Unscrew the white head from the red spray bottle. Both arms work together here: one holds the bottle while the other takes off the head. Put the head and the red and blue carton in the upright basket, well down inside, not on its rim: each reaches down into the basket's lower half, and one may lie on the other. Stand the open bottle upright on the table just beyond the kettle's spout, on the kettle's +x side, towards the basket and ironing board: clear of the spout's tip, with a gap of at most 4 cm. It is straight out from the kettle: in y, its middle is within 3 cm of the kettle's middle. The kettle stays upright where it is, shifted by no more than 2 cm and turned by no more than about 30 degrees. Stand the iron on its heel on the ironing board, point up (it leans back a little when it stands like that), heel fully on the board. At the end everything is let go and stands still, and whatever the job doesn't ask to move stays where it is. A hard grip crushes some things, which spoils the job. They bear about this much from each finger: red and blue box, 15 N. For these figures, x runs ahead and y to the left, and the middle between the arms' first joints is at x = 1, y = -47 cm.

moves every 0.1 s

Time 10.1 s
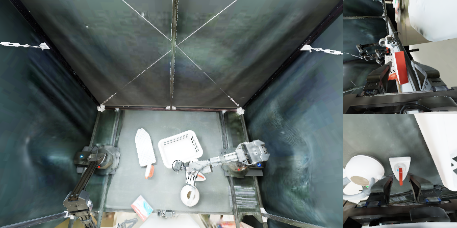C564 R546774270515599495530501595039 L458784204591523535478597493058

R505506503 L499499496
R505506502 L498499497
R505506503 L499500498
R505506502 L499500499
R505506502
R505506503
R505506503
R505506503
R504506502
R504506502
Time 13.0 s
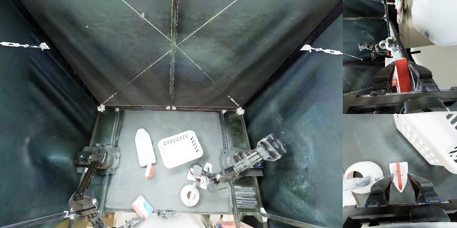C564 R549774270451585518535500594039 L469785207592521533480598493034

R507504499511495521500 L503491504500499500492
R506504499512494522500 L503490504500499500492
R505504499513494523500 L503488504500499501493
R505505499514495523500 L503486504500499501495
R505503499514495524500 L504478504499499500495
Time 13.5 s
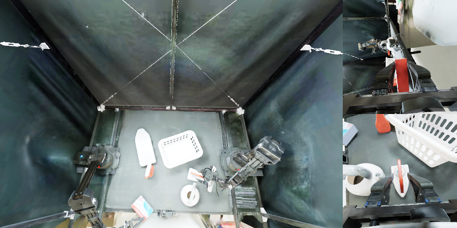C564 R551775268424559526534502594039 L469782207592521533480598493031

R504502498513495525500 L504471505499498500506
R504501498512495522500 L507458510496496501500
R505500498510495519500 L511449515494494502500
R504500500508496513500 L517441523488490502500
R504500501507497509500 L521438530484487503500
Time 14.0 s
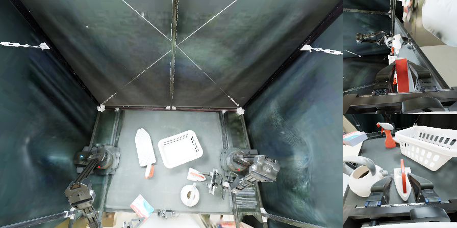C564 R552774266409532528530504595039 L472764210589526537480596482031

R503501502506498504500 L524434535480484503500
R503501502505498502500 L525433537478484503500
R502502503504499501500 L528437540476483503500
R502501503503499500500 L531442543475482504500
R502501503503498500500 L536453548476480505500
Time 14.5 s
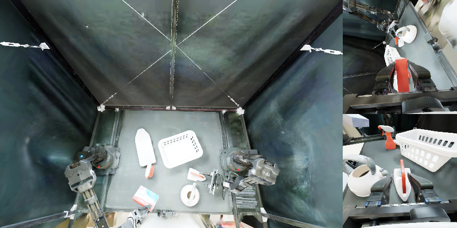C564 R552774266409529528530502595039 L483739227576544547484583447031

R502501503503498500500 L539461553476479506500
R502501503 L542469557476479507500
R502501503 L544473559475479506500
R502501503 L545475559475480504500
R502501503 L545475559475481503500
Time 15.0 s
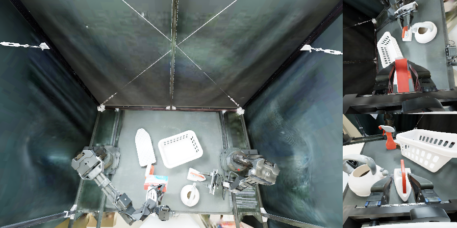C564 R552774266408529527529502596039 L501729252554569549500558419030

R502501503 L545475558475484500500
R502501503 L546477558476485499500
R502501503 L547481557477487497500
R502501503 L548481557478488495500
R502501503 L548484557480491494500
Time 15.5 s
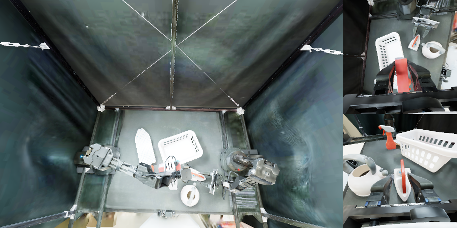C564 R552774266408529527529502596039 L520720278546582534521527406030

R502501502 L547486557481492493500
R502501502 L544499554483494494500
R502501502 L542510552485496496500
R502501501 L538527547488497499500
R501501502 L535539544489498501500
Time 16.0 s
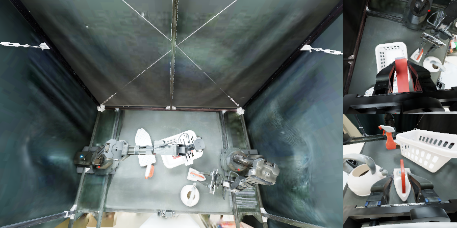C564 R553774266408529527529501596039 L537726300545587519532504405030

R501501502 L530540537490499501500
R501501502 L525536532491499500500
R501501502 L518522524494500498500
R501501502 L513512517496501498500
R501501502 L509501509498501497500
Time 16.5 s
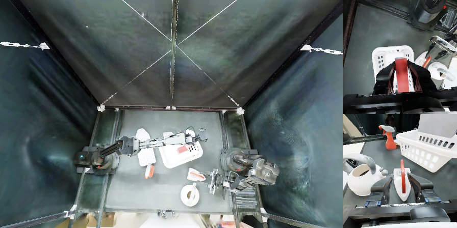C564 R553775266408529527529501596039 L544741311542590511534495406030

R501501502 L506495504499501497500
L504492503500501497500
L503492503500501497500
L503492503500501497500
L503492503500501497500
L503492503500501497500
L503492503500502497500
L503492503500501497500
L503493504501501497500
L503492504501501497500
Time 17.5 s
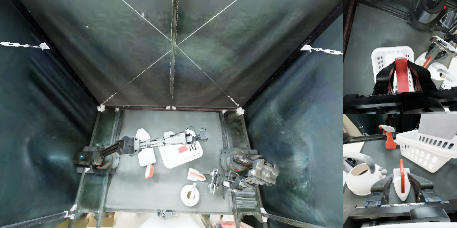C564 R553775266408528527528500596039 L545741311542590510534495406030

L503493503500501497500
L502494503
L503493503
L502493503
L502492503
L502493503
L502493503
L502492503
L502492503
L502492503
L502493503
L502493503
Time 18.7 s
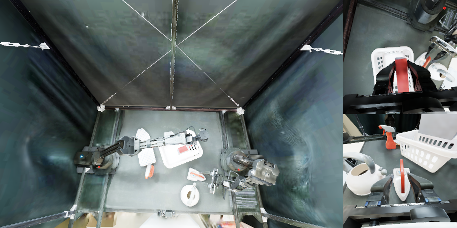C564 R553775266408528527528500596039 L545741311543590510534494406030

L501493504
L501493504
L501493504
L501493503
L501493504
R501502502 L500500504
R501503505 L500507502
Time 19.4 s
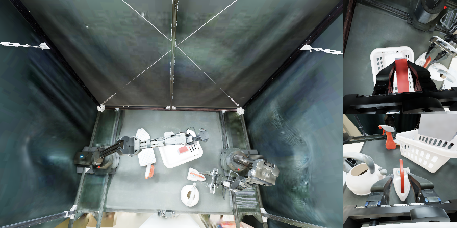C564 R553775267408528527529500596039 L545744311542590510534494406030

R500502505500500500461 L500519503
R500501503500500500461 L499527502501501497500
R500500503500500500476 L499535502501501497500
R500500502500500500491 L499539501500500497500
R499500502500500500491 L500534501500500496500
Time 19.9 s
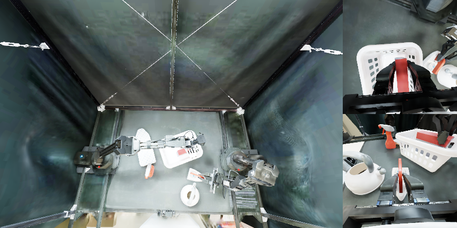C564 R553776267408529527528500596010 L545762311541591510533495406030

R499500502500501500491 L501528501500500496500
R499500502 L502516502501500497500
L501511501
L501507501
R499500502 L501506500
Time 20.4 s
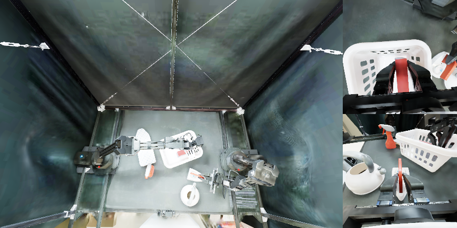C564 R553776267408529526528501596010 L545771311544589511534495406030

R500500502 L500505500
L499505499
L499504500499501500517
L499504499499501500517
L499503500499501500511
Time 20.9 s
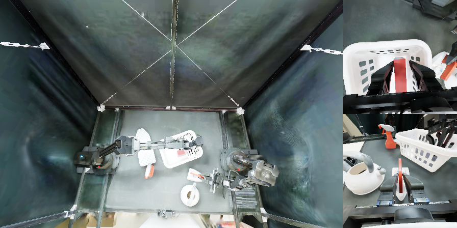C564 R553776267408529527528500596010 L545772311544589510534494406046

L499502501
L500502501
L500502502
L500502502
L500496502
L501491502
L502476502
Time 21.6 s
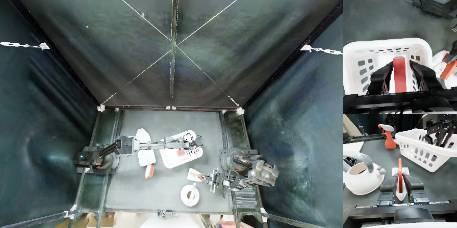C564 R553776267408529527528500596010 L545772310543590510533494406047

L504461501
R499496500 L496452499503505500500
R499493499 L488446495504511502500
R499483499499501501491 L473448485507522505500
R498475498498502502491 L461453477509530507500
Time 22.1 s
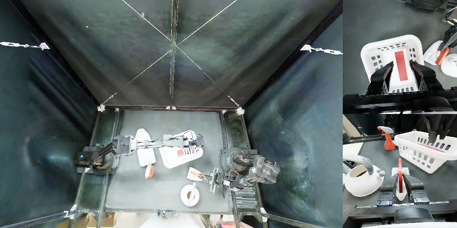C564 R553772268408528529530499596010 L538758309536593509516503401047

R495462499493510506491 L446468467510540511500
R492452499488517510491 L436480461510547514500
R489447498481527513491 L431486461510551514500
R487447498476534514491 L430488461509552513500
R482450498472537513491 L430489462507552512500
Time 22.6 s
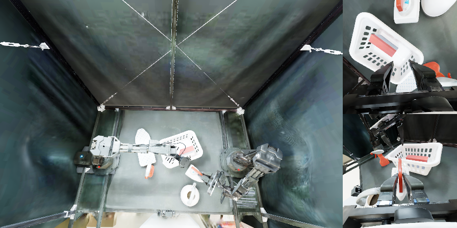C564 R549753270420525555560526576010 L510751294519598504441515421047

R477452497469537511491 L429492462505553512500
R467457503467536510491 L429493463504554511500
R460459509467535510491 L429494464503555511500
R455465524466535508491 L437496468501549509500
R454470534466534507491 L444498473500543508500
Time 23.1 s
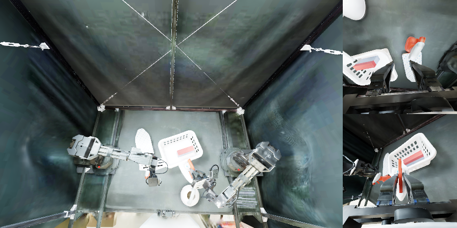C564 R535738277456550574582557511010 L481749279505600501400505492047

R456479544464532505491 L460500481500530505500
R459485549462530504491 L473500487500520504500
R460492547459526504491 L485502493499510503500
R459495543457523506491 L492502496499504502500
R450496534458517510491 L496503497
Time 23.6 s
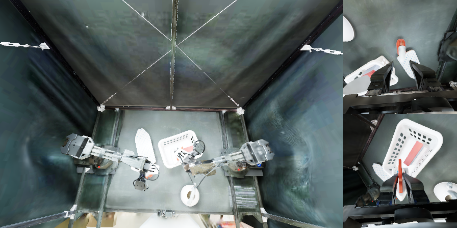C564 R520738299485588545571542443010 L473748275502600500401502515047

R442495528459514513491 L496503497
R432495523465510516491 L497503497
R426493520470508518491 L497502497
R423498517476508518491 L497502497
R423502515480508517491 L497502497
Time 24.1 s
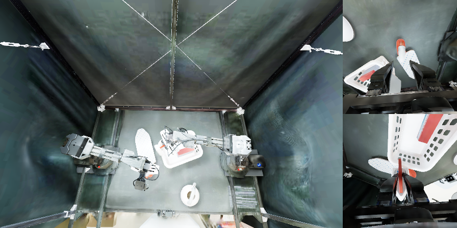C564 R492743309474597502553516417010 L473748275502600500401502515047

R428510512484511514491 L497502497
R433515509486513511491 L497503497
R445519505488514508491 L497502497
R457524502490513506491 L498502497
R470515501494510506491 L498502497
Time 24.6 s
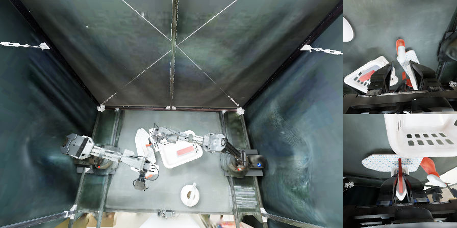C564 R471760313468594489534500406010 L472748275501600500401501515047

R479507500497506506491 L498502498
R486497500499503506491 L499501498
R489490500500501506491 L499502498
R491486500501500506491 L499501498
R493486500501500505491 L498501498
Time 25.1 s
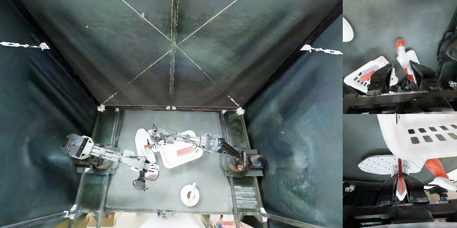C564 R468765313466593488530499405010 L472748275501600500401501515047

R494486500501500504491 L499502498
R494485500501500504491 L498502498
R494485500501500504491 L498502498
R494485500501500505491 L498502498
R494485500501500505491 L499501498
R495486500501500504491 L499501498
R495485500501500504491 L499501498
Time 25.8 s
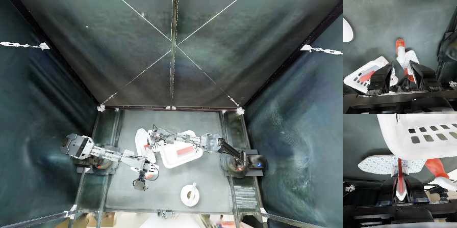C564 R467765313466593488530499405010 L472748275501600500401501515047

R495485500501500504491 L499501498
R495484500501500504491 L499501498
R495485500501500504491
R494484500501500504491 L499501498
R494484500501500504491
R495485500501500504491
R495485500501500504491
R494485500501500504491
R494485500501500504491
R495485500501500504491
R495485500501500504491
R495485500501500504491
R494485500501500504491
R495485500501500504491
R495485500501500504491
R494485500501500504491
R494486500501500504491 L500509500
R494488500501500504491 L500517499500501500500
R493491500501500504491 L500527499
R493494500501500504491 L500534499
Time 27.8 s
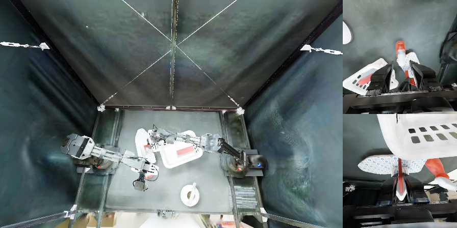C564 R467765313465593488530499405010 L472754274502600499401502516047

R494495500501500504491 L500530499
R495496499501500503491 L499522500
R495495499501500503491 L499513500
R496494499501499503491 L500508500
R496494499501499503530 L500505500501501501460
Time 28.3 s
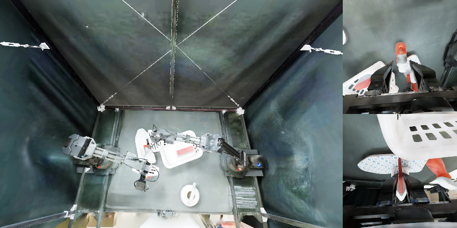C564 R467766313464593488530499404014 L472760274502600499401502517040

R496493499501500502530 L499504500501501501460
R496491499501500503522 L499504501501500501467
R495486499501499504505 L500504501500500501478
R494485499501499504500 L500504501500500501478
R494484499501500504500 L499504501500500501478
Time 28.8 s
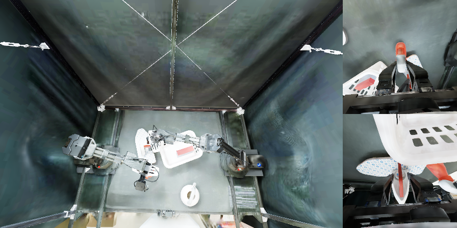C564 R467769313466593488530498404039 L472760274502600499402502517022

R494484500502500504500 L499504500
R494480500502499505500 L499500499
R495476500501499505500 L499496498
R498465500501499505500 L498489493500503501490
R500454502501500505500 L497481488500506501490
R501441502503497508500 L493481478500518499490
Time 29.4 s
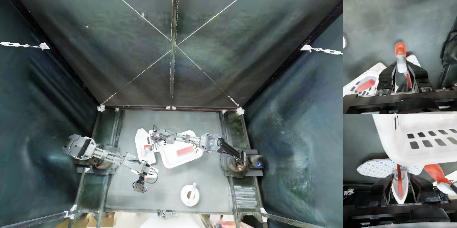C564 R469766313469594487530497405039 L470758272499600500403499524022

R502431502506494510500 L488483471499528498490
R500433494511484515500 L483489465499538498490
R499439486516476518500 L478495464500542499490
R496450470522465523505 L474499463500544500490
R494457453527457527505 L473500463500544500490
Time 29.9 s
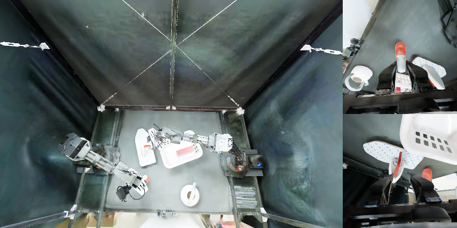C564 R471751309456589492559523423042 L462755256501600499436501576022

R493463437530454530506 L475501467500541500490
R493464430531454532500 L477503469500537500490
R495469424533455534505 L483506477500527501490
R498472423534457535500 L488510484501520501490
R500475424536460535505 L494512492501510500490
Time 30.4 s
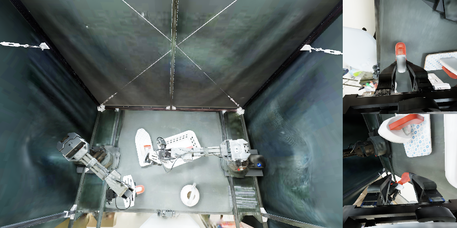C564 R470748280428569489569572500050 L454756244501600498478502597022

R502478426537462535500 L497516498501503501490
R503482432540464535505 L499514500
R503485437542467535500 L500511501
R500490444545470534505 L500508501
R499498450547473533500 L500505501
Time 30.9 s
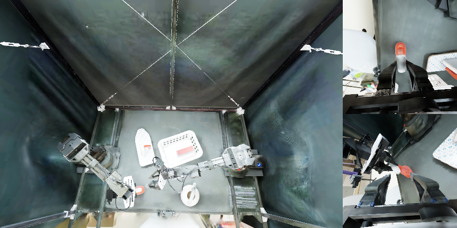C564 R472750253411541480513564576057 L454760244502600498479502598022

R496512463546479529500 L500505501
R495519473546482527500 L500504501
R494523486538488523505 L499504502
R493525495531492519505 L499504502
R493520500519496513500 L499504502
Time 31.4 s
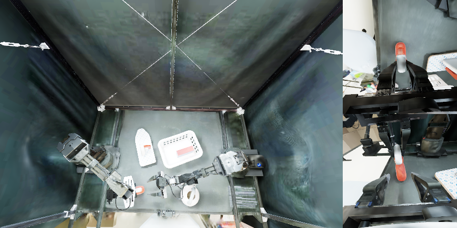C564 R470766247406527480481506598062 L454760244501600498479502598022

R494514500510498509500 L500504501
R494504500504499507500 L500504501
R495496499501499505500 L500503501
R495488498500499505500 L500503501
R494484498499500505500 L500503501
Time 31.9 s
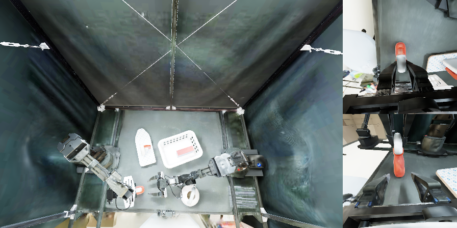C564 R470774248406526480479499598062 L453760244501600499479502598022

R495482497499500505500 L500503501
R494482497499500505500 L500503501
R495481497499500505500 L500503501
R494481496499499506500
R494481496499500506500
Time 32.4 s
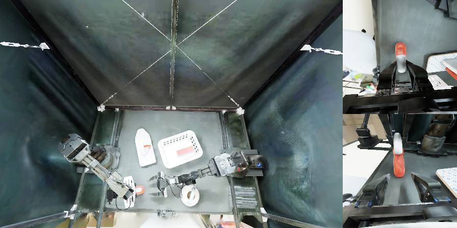C564 R470774248405526480479499598062 L453760244501600499479501598022

R494481497499500505500
R495481497499500505500
R494480496499499505500
R494480496499499505500
R495480496499500505500
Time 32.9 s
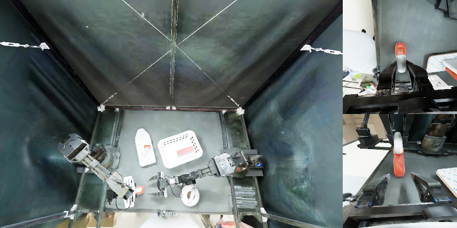C564 R470775248406526480479499598062 L453760244501600499479501598022

R494479496498500506500
R494479496498500506500
R494480497499500506500
R494480497499500505500
R495481496499500505500
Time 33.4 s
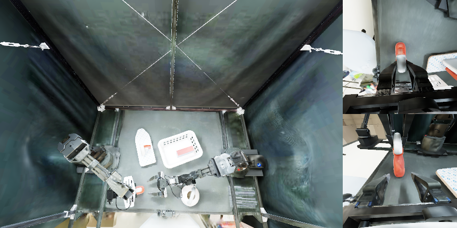C564 R470775248405526480479499598062 L453760244501600499479501598022

R495482496499500505500
R495480496499499505500
R495480496499499505500
R494480496499499505500
R494480497498500505500
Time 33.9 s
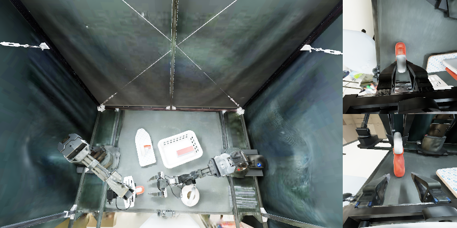C564 R470775248406526480479499598062 L453760244501600499479501598022

R494480496498500506500
R494480497498500506500
R494480497499500505500
R495480496499500505500
R494480497499500505500
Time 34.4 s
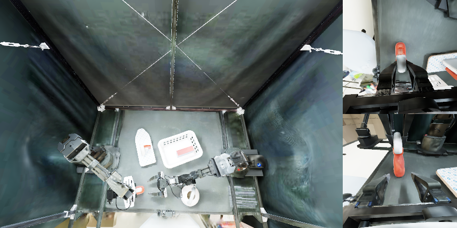C564 R470775248406526480479499598062 L453760244501600499479501598022

R494480496499500505500
R494479496499499506500
R494479496499499506500
R494479496499500506500
R495480496498500505500
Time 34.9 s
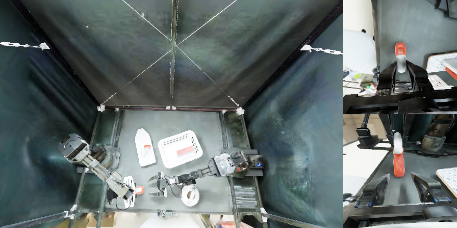C564 R470775248406526480479499598062 L453760244501600499479501598022

R494480497498500505500
R494480496499500505500
R494480497499500505500
R494480496499499505500
R494480496499499506500
R494480496498500506500
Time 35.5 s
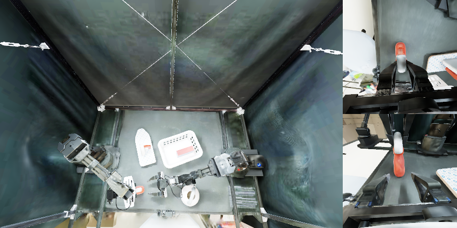C564 R470775248406526480479498598062 L453760244501600499479501598022

R494479497498500506500
R495480496498500505500
R495480497499500505500
R495480497499500505500
R491482495499500505500 L500500500
R487484494499500505500 L499499500
R478486491498500505500 L500498500
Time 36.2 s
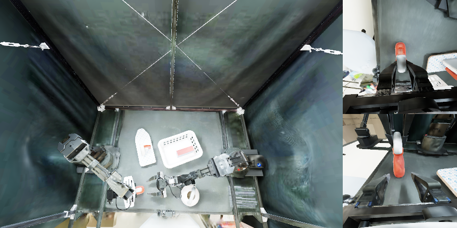C564 R468775248405526480479499598062 L453760244501600499479501598022

R472488489499499505500 L500497500
R468489489499499505500 L500496500
R467490490499499506500 L501496500
R467488492499500506500 L501496499
R469487493499500506500 L501496499
